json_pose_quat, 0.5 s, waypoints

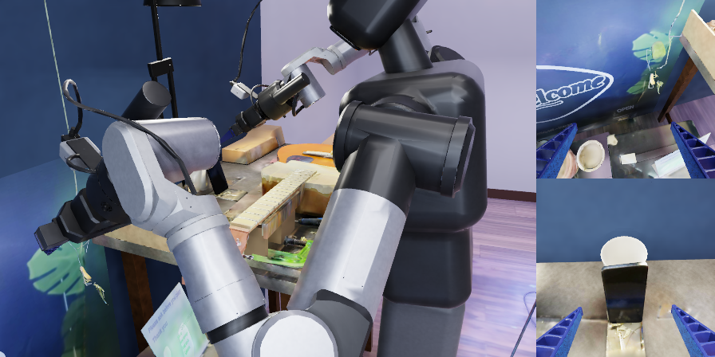R 536 -325 183, 83 0 -55, 0 -100 1, 94. L 437 327 185, 77 -19 -61, -26 -97 -2, 103. Camera -76 765 502, 38 -86 -34, -91 -41 0
{"right": {"position": [0.536, -0.325, 0.183], "rotation": [0.003, 0.880, 0.001, 0.474], "gripper": 0.094}, "left": {"position": [0.437, 0.327, 0.185], "rotation": [0.048, 0.890, -0.121, 0.438], "gripper": 0.103}}

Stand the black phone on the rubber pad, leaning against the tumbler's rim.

{"right": {"position": [0.509, -0.323, 0.224], "rotation": [-0.001, 0.881, -0.001, 0.474], "gripper": 0.095}}
